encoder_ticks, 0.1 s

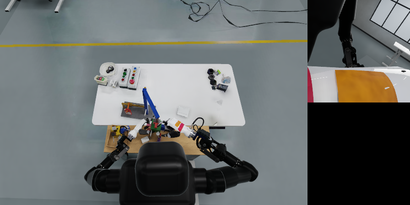R joints 14 -43 53 125 -81 3 5, 262 -23 301, -40 91 -11, 79 40 47, 50, tips -71 104 182, -80 180 200, -69 120 144, -87 119 134, -108 124 126. L joints -3 17 -48 -88 85 8 -21, 332 15 158, -17 -97 16, 99 -17 2, 63, tips -1 128 174, 1 211 182, 17 144 132, 32 153 122, 53 161 116. Camera -15 8 1237, 44 1 -90, 1 -100 -1
2202,1555,2650,3474,1123,2080,2105,50,-71,104,182,-80,180,200,-69,120,144,-87,119,134,-108,124,126,2010,2239,1502,1049,3017,2134,1808,63,-1,128,174,1,211,182,17,144,132,32,153,122,53,161,116

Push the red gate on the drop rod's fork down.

2207,1568,2642,3472,1101,2073,2105,55,-71,105,182,-80,180,200,-69,120,144,-87,119,134,-108,124,126,2010,2239,1502,1049,3017,2134,1808,48,-1,128,174,1,211,182,17,144,132,32,153,122,53,161,116
